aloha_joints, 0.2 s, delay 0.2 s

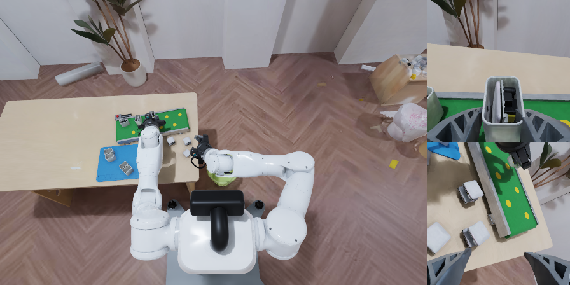R joints -22 -62 -9 -107 38 43 -19, 466 103 155, 66 51 -55, 71 -19 68, 53. L joints 63 -72 -84 -63 -25 29 11, 662 361 87, 85 19 -50, 22 -97 1, 30. Camera -83 3 1227, 46 1 -89, 0 -100 -1
[1.098, -1.251, -1.472, -1.105, -0.431, 0.508, 0.186, 0.35, -0.378, -1.076, -0.157, -1.866, 0.656, 0.755, -0.329, 0.63]

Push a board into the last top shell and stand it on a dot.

[1.043, -1.268, -1.460, -0.971, -0.418, 0.442, 0.181, 0.53, -0.769, -1.122, 0.285, -1.837, 1.300, 0.732, -0.837, 0.69]
